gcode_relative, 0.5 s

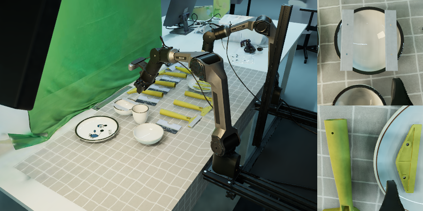R 336 -208 86, 4 8 -100, 13 -99 -8, 44. L 461 173 139, 49 -5 -87, -8 -100 1, 28. Camera -250 1087 746, 48 -71 -52, -83 -56 0

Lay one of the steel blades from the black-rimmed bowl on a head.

T1 G91 G1 X0.0 Y0.0 Z0.0 A0.0 B0.0 C0.0 S44.0
T2 G91 G1 X22.3 Y-0.9 Z-43.3 A0.0 B0.0 C0.6 S35.3
